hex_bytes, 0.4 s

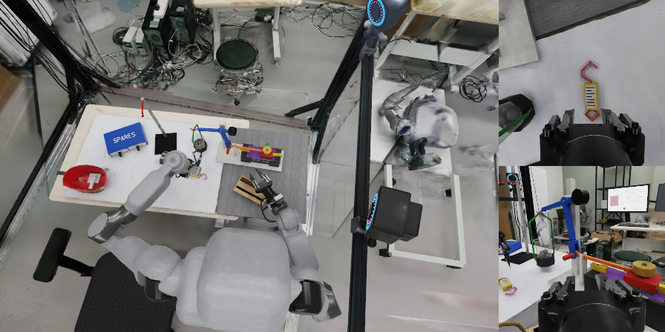R 30 1146 415, -52 21 83, 85 0 53, 34. L -286 1217 441, -1 97 23, -34 21 -92, 43. Camera 1294, 1 93 36, 100 -1 0

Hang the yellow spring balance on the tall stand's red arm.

8008008008008008009DE80283B8D666C80F7E884C
